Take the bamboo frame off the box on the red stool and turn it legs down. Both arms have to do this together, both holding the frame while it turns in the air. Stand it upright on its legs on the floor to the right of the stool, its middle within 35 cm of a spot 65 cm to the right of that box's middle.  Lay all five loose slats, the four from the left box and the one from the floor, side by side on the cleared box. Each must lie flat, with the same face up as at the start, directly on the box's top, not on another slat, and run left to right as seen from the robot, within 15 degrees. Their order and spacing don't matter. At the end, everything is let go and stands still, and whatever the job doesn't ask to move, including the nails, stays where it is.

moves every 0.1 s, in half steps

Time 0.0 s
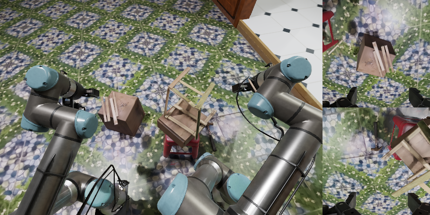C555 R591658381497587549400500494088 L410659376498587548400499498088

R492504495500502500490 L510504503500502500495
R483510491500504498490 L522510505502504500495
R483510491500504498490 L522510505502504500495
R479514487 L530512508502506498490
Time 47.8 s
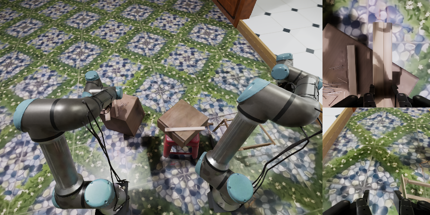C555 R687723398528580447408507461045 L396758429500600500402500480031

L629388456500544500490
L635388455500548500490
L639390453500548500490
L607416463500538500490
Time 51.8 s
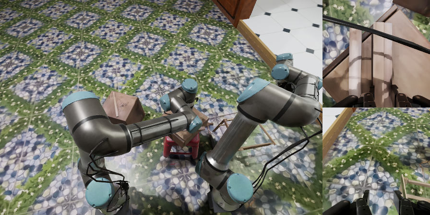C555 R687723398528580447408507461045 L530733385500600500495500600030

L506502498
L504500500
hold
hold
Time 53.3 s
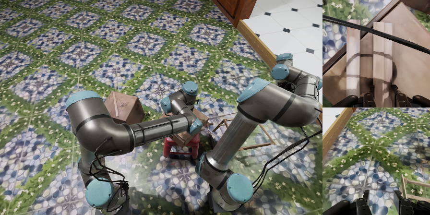C555 R687723398528580447408507461045 L531737385500600500497500600030

L496506500500500500515
L496504500500500500515
L498504500500500500515
L498502500
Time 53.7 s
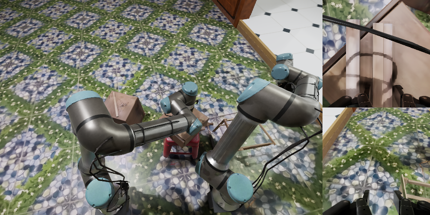C555 R687723398528580447408507461045 L531738385500600500497500600045

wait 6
L496480502
L494460504500498500500
L471428518500492500487
L452400533500484500487
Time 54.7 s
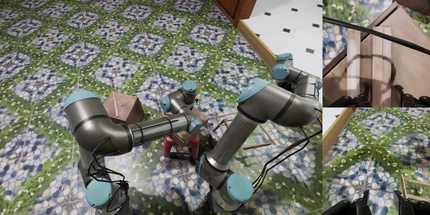C555 R687723398528580447408507461045 L530736385499600500496500600046

L456414531500486500487
L464436524500488500490
L479462515500494498495
L490478507
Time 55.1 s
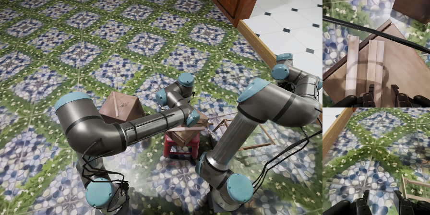C555 R687723398528580447408507461045 L525726389499600500490500600032

L496488504
L500492502
L502494502
hold
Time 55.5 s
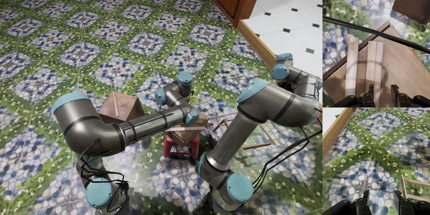C555 R687723398528580447408507461045 L524725389500600500490500600032

hold
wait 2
L493504510500494502500
L473512542500480502500
L440526590500458502500
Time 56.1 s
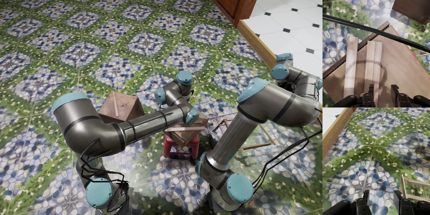C555 R687723398528580447408507461045 L523725391500600500487500599032

L394542647500432502500
L341558700500406500500
L361550669500420500500
L315564696500404500500
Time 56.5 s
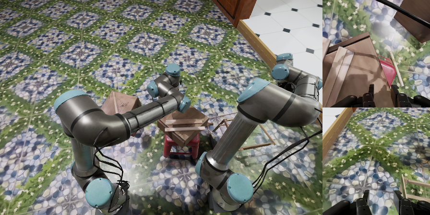C555 R687723398528580447408507461045 L511729408500600500461500592032

L356550643500428500500
L300564671500408500500
L341552628500430500500
L278568654500408500500
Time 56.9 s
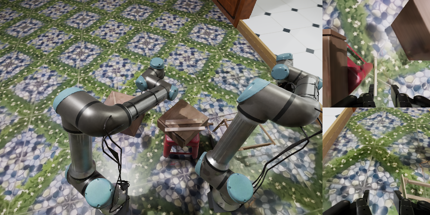C555 R687723398528580447408507461045 L488736430500600500429500571032

L324554617498428500500
L257572634498408500500
L309558600498428500500
L246574610500410500500
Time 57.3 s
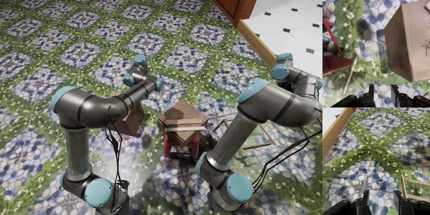C555 R687723398528580447408507461045 L463743445500600500410500543032

L302560579500430500500
L250574582500416500500
L308558558500436500500
L266568557500424500500
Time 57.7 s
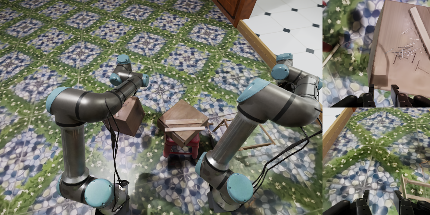C555 R687723398528580447408507461045 L440750454500600500401500515032

L250572546500422500500
L299558533498436500500
L308556524498440500500
L353544512498454500500
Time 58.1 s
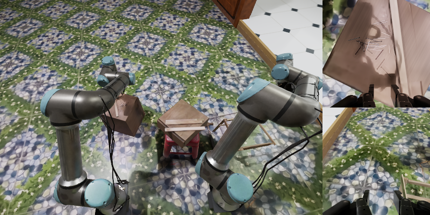C555 R687723398528580447408507461045 L411757460500600500401500484032

L397534507500468500500
L436524504500480500500
L466516502500490500500
L484510499
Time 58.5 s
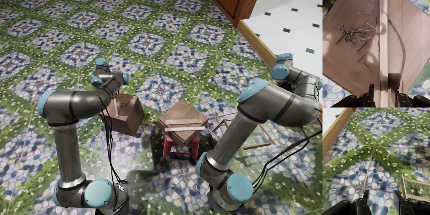C555 R687723398528580447408507461045 L401760461500600500403501474032

L492508499
L496506500
L498506498
L500504500
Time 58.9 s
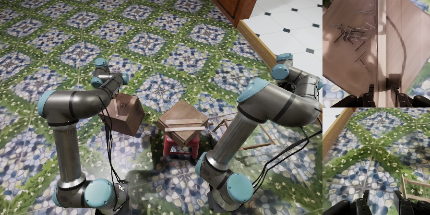C555 R687723398528580447408507461045 L401761461500600500404500473032

hold
hold
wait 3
L500510498
L498520498
